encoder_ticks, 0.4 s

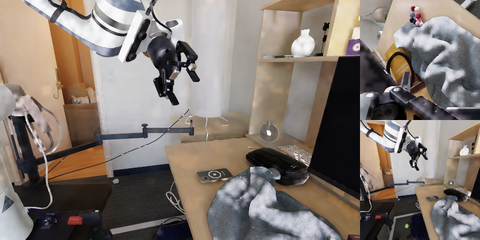R joints -1 -22 27 -139 -41 120 1, 478 71 400, 40 -58 -71, -50 51 -70, 88. Camera 437 -367 471, 6 95 -30, 100 -6 0
2032,1794,2351,472,1582,3412,2064,88

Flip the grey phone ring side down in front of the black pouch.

1997,2004,2401,541,1234,3500,1948,88
